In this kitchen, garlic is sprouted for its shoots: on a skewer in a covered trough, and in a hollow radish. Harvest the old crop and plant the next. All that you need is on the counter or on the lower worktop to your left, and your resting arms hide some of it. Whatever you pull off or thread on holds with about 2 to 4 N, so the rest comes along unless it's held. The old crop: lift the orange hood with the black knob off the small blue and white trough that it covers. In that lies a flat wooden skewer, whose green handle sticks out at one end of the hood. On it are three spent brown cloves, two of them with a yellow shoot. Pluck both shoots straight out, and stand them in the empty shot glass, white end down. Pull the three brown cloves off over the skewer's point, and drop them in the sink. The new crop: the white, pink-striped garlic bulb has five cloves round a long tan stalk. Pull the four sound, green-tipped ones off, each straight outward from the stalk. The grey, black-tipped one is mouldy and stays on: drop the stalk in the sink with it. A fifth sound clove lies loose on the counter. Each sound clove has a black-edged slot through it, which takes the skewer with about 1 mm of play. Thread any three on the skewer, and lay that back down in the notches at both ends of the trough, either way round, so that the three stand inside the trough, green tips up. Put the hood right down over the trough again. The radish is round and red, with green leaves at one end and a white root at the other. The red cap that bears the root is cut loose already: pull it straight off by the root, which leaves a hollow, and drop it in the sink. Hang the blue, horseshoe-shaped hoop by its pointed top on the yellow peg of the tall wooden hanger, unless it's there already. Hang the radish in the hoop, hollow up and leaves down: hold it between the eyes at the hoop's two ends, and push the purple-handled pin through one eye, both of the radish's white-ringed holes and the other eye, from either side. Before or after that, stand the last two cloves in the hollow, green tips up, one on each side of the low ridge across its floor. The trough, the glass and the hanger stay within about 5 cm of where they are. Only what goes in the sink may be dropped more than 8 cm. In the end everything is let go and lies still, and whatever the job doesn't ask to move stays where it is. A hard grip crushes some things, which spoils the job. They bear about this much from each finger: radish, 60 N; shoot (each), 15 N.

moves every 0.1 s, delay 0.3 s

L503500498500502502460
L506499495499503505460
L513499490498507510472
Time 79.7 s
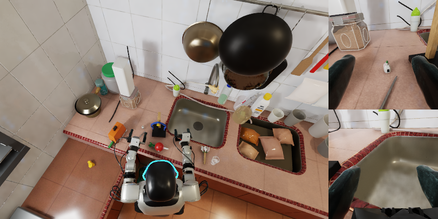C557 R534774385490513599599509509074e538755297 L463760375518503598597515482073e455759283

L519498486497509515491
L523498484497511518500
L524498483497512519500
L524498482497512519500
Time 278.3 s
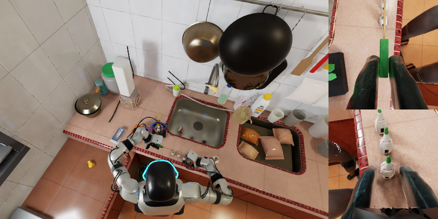C557 R536779335435565540551499586029e576731276 L496760348555583488472504404010e442719319

R500500500500500500484
R500500499499500500484
R500494499
R500488499
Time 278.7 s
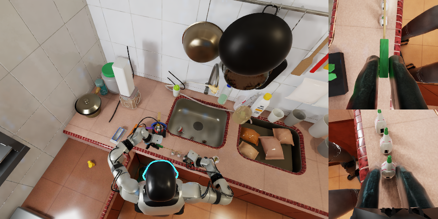C557 R536779335435565540551499586017e576731276 L496760348555583488472504404010e442719319

R504478500502497500490
R507472500504493500490
R508466501506487501490
R507462503506483503490
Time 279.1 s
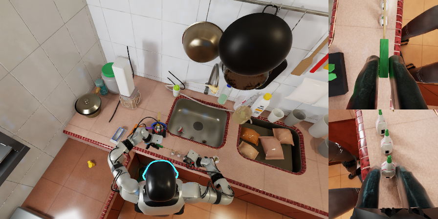C557 R537777334435566538551500586017e576729277 L496760348555583488472504404010e442719319

R505469504505486503490
R503476504503490503490
R501485502501493503490
R502488503501496502490
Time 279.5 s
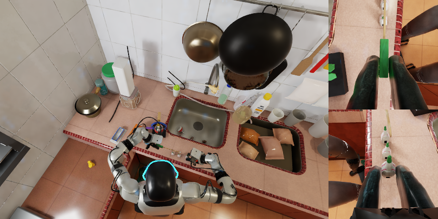C557 R539766334429563531537496593017e578724278 L496760348555583488472504404010e442719319

R502493502
R501496501
R501496502
R501496502
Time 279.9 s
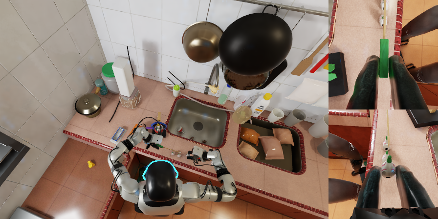C557 R539761335425561525529496596017e578723280 L496760348555583488472504404010e442719319

R501497502
R501497502
R501498502
R501498501
hold
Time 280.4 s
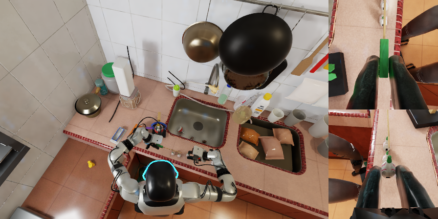C557 R539761335425561525529496596017e578722280 L496760348555583488472504404010e442719319

hold
hold
hold
R498501500
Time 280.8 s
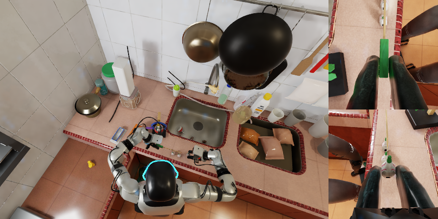C557 R540760335425560526529495596017e578722280 L496760348555583488472504404010e442719319

R497502501
R494504502
R491506503500499501490
R489506503
R489506503
R491505503
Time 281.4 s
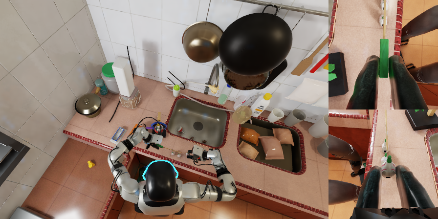C557 R538760336424560526529495596017e578723280 L496760348555583488472504404010e442719319

R491503502
R491502502
R490502501
R493502501
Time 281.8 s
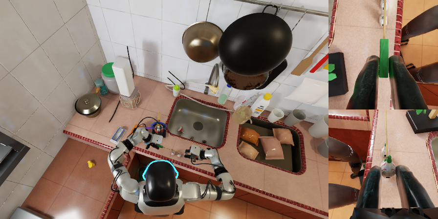C557 R535761337424559525528495596017e577725282 L496760348555583488472504404010e442719319

R493502501
R493501502
R493501501
R494501500
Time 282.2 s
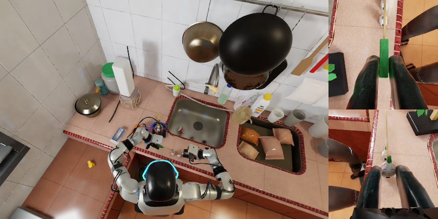C557 R533762338424559525528495596017e577725283 L496760348555583488472504404010e442719319

R496501500
R497501500
R498501500
R498501500
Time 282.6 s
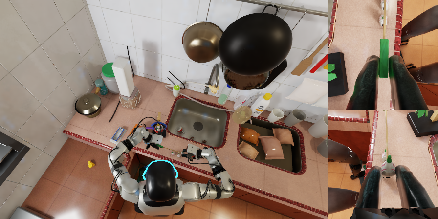C557 R531761338424560525528496596017e577726284 L496760348555583488472504404010e442719319

R498501500
hold
hold
hold
hold
